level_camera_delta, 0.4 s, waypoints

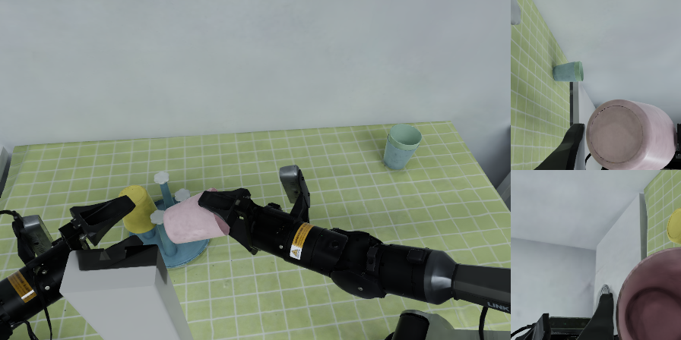R -54 469 321, -85 21 48, 29 95 10, 75. L -184 456 290, 68 7 73, 13 -99 -3, 100. Camera 727, 0 76 65, 100 0 0

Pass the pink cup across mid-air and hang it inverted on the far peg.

R503481501491503518487 L518486495494508489500
